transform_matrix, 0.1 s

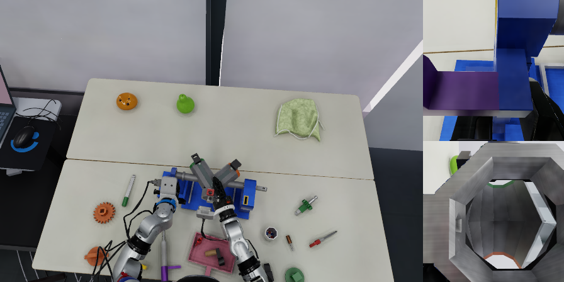R 395 -10 143, 92 40 1, 0 0 100, 56. L 405 130 86, 85 -5 -52, -7 -100 -3, 16. Camera 39 -18 1109, 47 3 -88, 6 -100 0
right matrix: -0.395 -0.004 0.919 0.395 0.919 -0.005 0.395 -0.010 0.003 1.000 0.006 0.143; gripper: 0.056
left matrix: 0.522 -0.072 0.850 0.405 -0.060 -0.997 -0.047 0.130 0.851 -0.027 -0.525 0.086; gripper: 0.016

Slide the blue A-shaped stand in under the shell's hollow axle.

right matrix: -0.382 -0.009 0.924 0.395 0.924 0.000 0.382 -0.014 -0.004 1.000 0.008 0.142; gripper: 0.015
left matrix: 0.524 -0.113 0.844 0.403 -0.064 -0.994 -0.094 0.110 0.849 -0.005 -0.528 0.086; gripper: 0.000
